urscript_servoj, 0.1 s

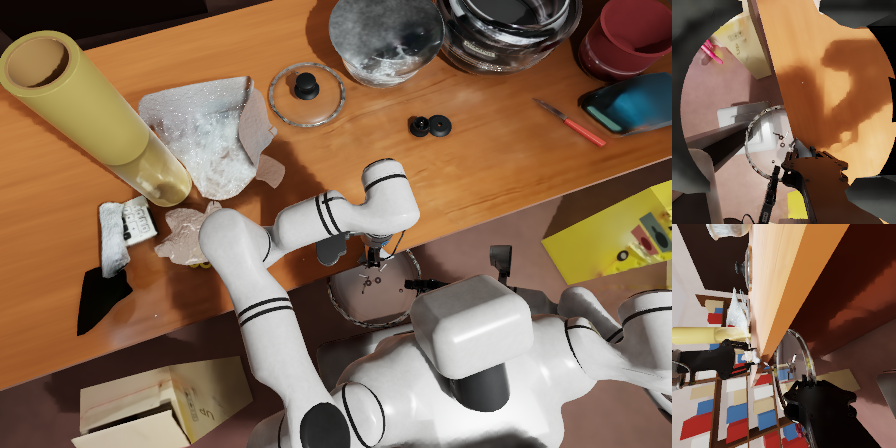R joints -35 97 -126 -106 -73 -40 162, 173 -33 -74, 43 82 -38, -17 -34 -92, 8. L joints -81 -93 119 97 96 106 -349, 251 47 17, -2 -1 -100, 98 -17 -2, 30. Camera 94 164 801, 29 -8 -95, -26 -97 0
servoj([-0.6116, 1.6969, -2.2033, -1.8488, -1.2741, -0.6954, 2.8225]) # right
rq_move(220) # right
servoj([-1.4081, -1.6173, 2.0714, 1.6953, 1.6774, 1.8501, -6.0977]) # left
rq_move(132) # left

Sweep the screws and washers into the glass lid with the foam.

rq_move(255) # right
servoj([-1.4130, -1.6122, 2.0541, 1.7767, 1.6263, 1.8800, -6.1692]) # left
rq_move(177) # left
